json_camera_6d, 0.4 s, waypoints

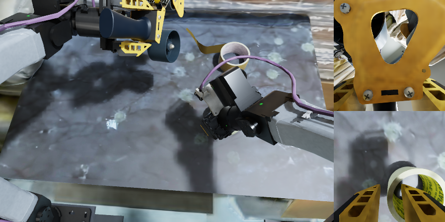R 126 24 658, -21 8 97, 79 -58 22, 33. L -41 -169 497, 100 7 5, 8 -94 -33, 60. Camera 663, -5 -40 -92
{"right": {"position": [0.126, 0.024, 0.658], "rotation": [-0.582, -0.811, -0.058, 0.786, -0.579, 0.216], "gripper": 0.033}, "left": {"position": [-0.041, -0.169, 0.497], "rotation": [-0.023, -0.331, 0.943, 0.078, -0.941, -0.329], "gripper": 0.060}}

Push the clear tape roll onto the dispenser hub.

{"right": {"position": [0.129, 0.029, 0.655], "rotation": [-0.582, -0.812, -0.054, 0.786, -0.578, 0.219], "gripper": 0.034}, "left": {"position": [-0.041, -0.169, 0.497], "rotation": [-0.024, -0.331, 0.943, 0.078, -0.941, -0.328], "gripper": 0.022}}
